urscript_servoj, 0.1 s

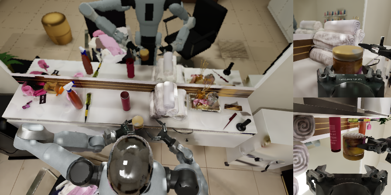R joints -97 57 24 120 -147 -17 38, 349 -59 130, 56 80 23, -82 57 2, 102. L joints 157 21 -66 -130 -58 -30 -19, 367 18 88, 57 -80 -16, -81 -59 6, 75. Camera -103 -40 1176, 53 1 -85, 6 -100 2
servoj([-1.6902, 0.9879, 0.4167, 2.0970, -2.5598, -0.3021, 0.6603]) # right
rq_move(0) # right
servoj([2.7337, 0.3697, -1.1436, -2.2682, -1.0082, -0.5218, -0.3335]) # left
rq_move(67) # left

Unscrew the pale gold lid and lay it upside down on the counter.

servoj([-1.6321, 0.9771, 0.3308, 2.0870, -2.5979, -0.2950, 0.6620]) # right
rq_move(169) # left
